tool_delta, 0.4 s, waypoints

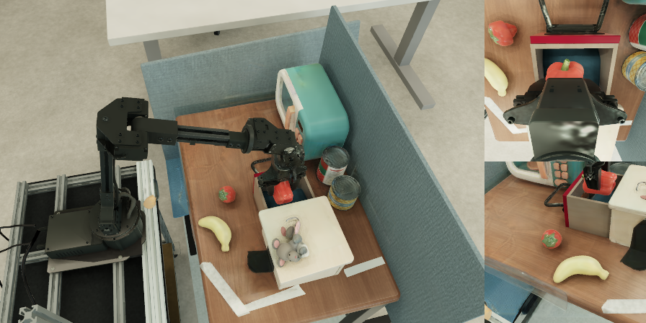R 83 692 393, 2 100 0, 97 -2 25, 42. Camera 801, 0 83 55, 100 0 0

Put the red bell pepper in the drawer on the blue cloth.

R503498536503501500486
